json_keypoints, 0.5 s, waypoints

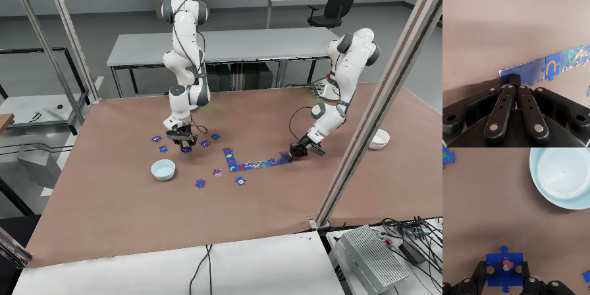R 500 -551 73, 3 0 -100, -24 -97 -1, 44. L 588 7 16, 1 -57 -82, 1 -82 57, 0. Camera 1492 -486 987, -73 9 -68, 12 99 0
{"right": {"points": [496.5, -551.3, 192.6, 507.5, -519.9, 73.0, 491.9, -581.6, 72.2]}, "left": {"points": [586.2, 75.0, 114.3, 587.7, -1.4, 21.3, 587.4, 15.1, 9.9]}}

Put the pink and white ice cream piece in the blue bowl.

{"right": {"points": [597.8, -663.7, 195.0, 604.6, -638.4, 74.9, 591.1, -690.0, 75.1]}, "left": {"points": [586.5, 74.1, 109.4, 587.7, -2.2, 16.3, 587.4, 14.3, 4.9]}}
